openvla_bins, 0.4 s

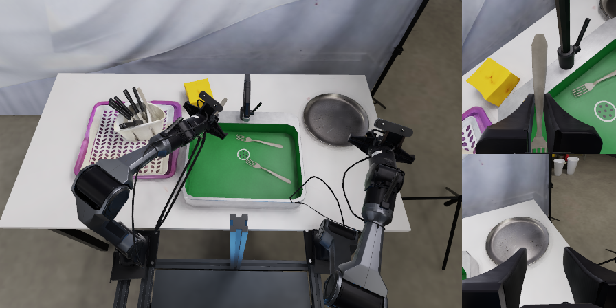R 418 -48 801, 37 -46 81, 91 37 -21, 39. L -57 -129 951, 32 -33 89, 76 65 -4, 10. Camera 974, 0 -47 -88

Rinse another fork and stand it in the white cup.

128 128 128 128 128 128 103 101 103 126 137 154 77 0
